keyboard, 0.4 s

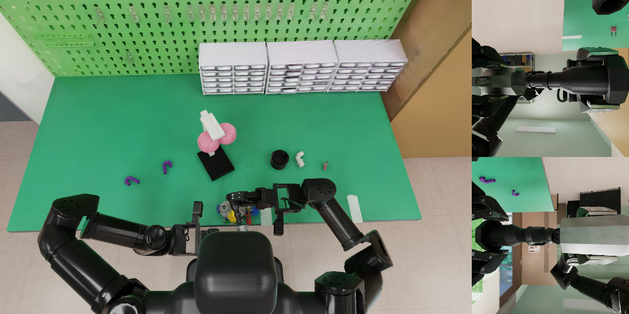R -12 972 321, -100 0 -2, 0 -100 1, 44. L 18 972 186, 100 0 3, 0 -100 -1, 37. Camera 1248, 0 89 45, 100 0 0

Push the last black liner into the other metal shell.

R> x12 L> a1 w3 x13
